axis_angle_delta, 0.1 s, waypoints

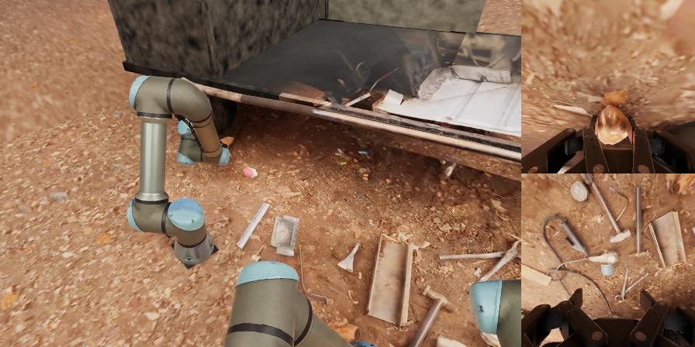R 376 -470 423, 49 -2 -87, 3 100 -1, 88. L 418 844 19, 64 18 -74, -27 96 0, 46. Camera -256 -338 1103, 45 57 -69, 79 -62 0

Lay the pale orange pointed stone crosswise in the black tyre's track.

left position: -0.4 -0.1 0.5; rotation: 0.04 0.15 -0.99 0.8; gripper: 6.6
